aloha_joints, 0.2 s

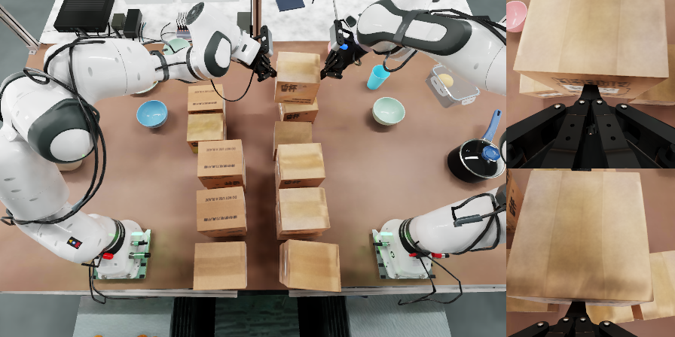R joints 12 4 9 -117 34 129 -87, 534 -217 297, 2 49 -87, 100 -3 1, 0. L joints -30 25 -17 -97 -32 150 72, 544 -47 298, 12 -62 -78, -99 -2 -14, 1. Camera -96 15 1025, 36 1 -93, 0 -100 -1
[-0.515, 0.441, -0.293, -1.698, -0.556, 2.617, 1.255, 0.01, 0.204, 0.074, 0.165, -2.047, 0.599, 2.245, -1.521, 0.00]

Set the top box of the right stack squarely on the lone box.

[-0.574, 0.372, -0.303, -1.796, -0.550, 2.687, 1.202, 0.00, 0.232, -0.030, 0.195, -2.164, 0.694, 2.295, -1.530, 0.00]
